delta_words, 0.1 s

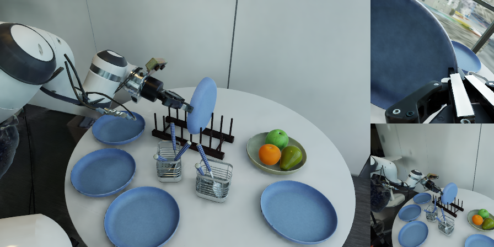R 14 504 755, 89 34 -30, -16 -39 -91, 6. Camera 710, 0 60 80, 100 0 0

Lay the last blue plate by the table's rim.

R up 73 near 4 tipnear 1 cw 1 tipleft 1 close 6
